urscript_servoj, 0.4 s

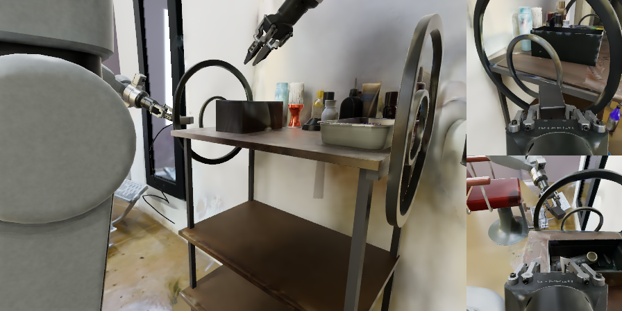R joints -138 -61 87 93 79 -7 -40, 445 92 191, -10 76 -64, 99 13 0, 33. L joints 76 -21 -23 -59 -51 -18 73, 438 462 20, 49 -76 -43, -84 -55 0, 44. Camera -17 -376 83, 64 74 -21, 76 -65 0
servoj([-2.4049, -1.0616, 1.5165, 1.6184, 1.3768, -0.1262, -0.6970]) # right
rq_move(173) # right
servoj([1.3244, -0.3716, -0.3999, -1.0281, -0.8916, -0.3155, 1.2780]) # left
rq_move(146) # left

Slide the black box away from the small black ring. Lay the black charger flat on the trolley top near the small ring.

rq_move(171) # right
servoj([1.1710, -0.3968, -0.3180, -0.9803, -0.8553, -0.2849, 1.3027]) # left
rq_move(232) # left
